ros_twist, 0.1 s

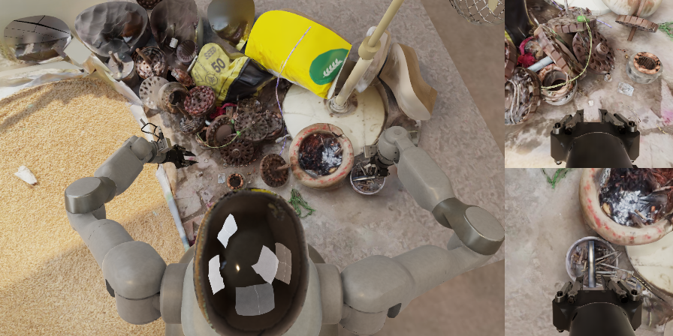R 444 -430 166, 1 -9 -100, 100 9 0, 34. L 502 252 54, 21 -53 -82, -93 -38 1, 28. Camera -4 -2 1552, 31 2 -95, 5 -100 0

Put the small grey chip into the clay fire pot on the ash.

right_twist: {linear: {x: -0.025, y: -0.157, z: 0.163}, angular: {x: 0.00, y: 0.00, z: 0.00}}
right_gripper: {position: 0.035}
left_twist: {linear: {x: 0.000, y: 0.000, z: 0.000}, angular: {x: 0.00, y: 0.00, z: 0.00}}
left_gripper: {position: 0.027}
